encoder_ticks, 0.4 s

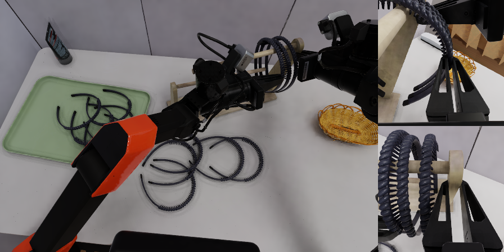R joints 8 109 -95 15 15 -8, 501 -218 215, 78 36 -51, 42 -91 0, 12. L joints -45 139 -107 -37 -22 -21, 438 -171 198, 41 -91 2, -85 -37 36, 4. Camera 67 -3 657, 44 5 -89, 11 -99 0
2136,3293,970,2215,2213,1957,12,1539,3635,830,1629,1796,1814,4

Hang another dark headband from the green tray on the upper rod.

2136,3293,970,2215,2213,1957,0,1537,3635,826,1631,1796,1813,0
